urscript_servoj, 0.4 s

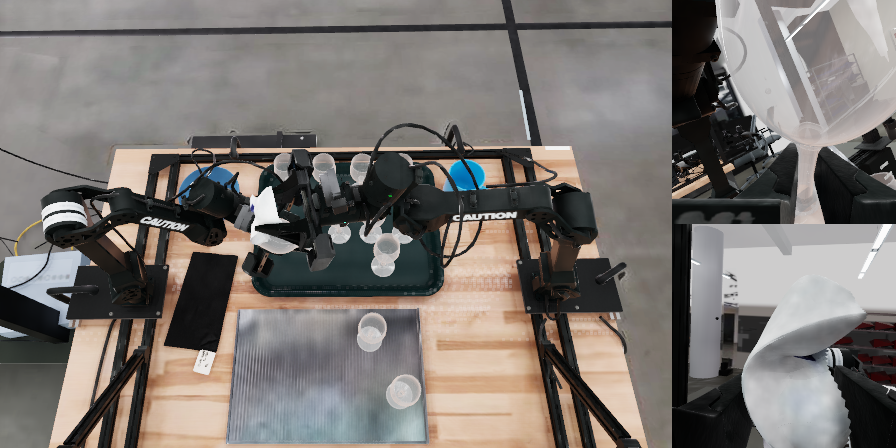R joints -3 108 93 31 -17 2, -11 119 455, -23 94 26, 97 22 5, 39. L joints 20 92 36 83 52 3, -4 63 312, -56 -79 26, -80 45 -39, 8. Camera -302 4 1047, 42 1 -91, -1 -100 -1
servoj([-0.0551, 1.8786, 1.6275, 0.5339, -0.3018, 0.0403]) # right
rq_move(130) # right
servoj([0.3565, 1.6043, 0.6203, 1.4463, 0.9158, 0.0509]) # left
rq_move(230) # left

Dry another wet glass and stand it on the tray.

rq_move(143) # right
servoj([0.2389, 1.5614, 0.5008, 1.4916, 0.5695, 0.0180]) # left
rq_move(255) # left
